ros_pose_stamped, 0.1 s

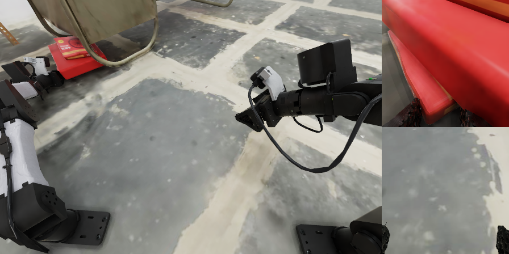R 304 -131 127, 47 58 -67, 76 -65 -2, 94. L 624 713 16, 96 4 -28, 4 -100 0, 35. Camera -17 7 462, 60 6 -80, 6 -100 -3
right_pose: {position: {x: 0.3043, y: -0.1314, z: 0.1272}, orientation: {x: -0.831, y: -0.379, z: -0.366, w: 0.181}}
right_gripper: {position: 0.0935}
left_pose: {position: {x: 0.6236, y: 0.7131, z: 0.0164}, orientation: {x: -0.801, y: -0.014, z: -0.599, w: 0.013}}
left_gripper: {position: 0.0351}

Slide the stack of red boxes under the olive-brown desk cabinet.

right_pose: {position: {x: 0.3041, y: -0.1315, z: 0.1271}, orientation: {x: -0.831, y: -0.378, z: -0.366, w: 0.180}}
right_gripper: {position: 0.0938}
left_pose: {position: {x: 0.6260, y: 0.7087, z: 0.0129}, orientation: {x: -0.812, y: -0.033, z: -0.583, w: 0.016}}
left_gripper: {position: 0.0349}
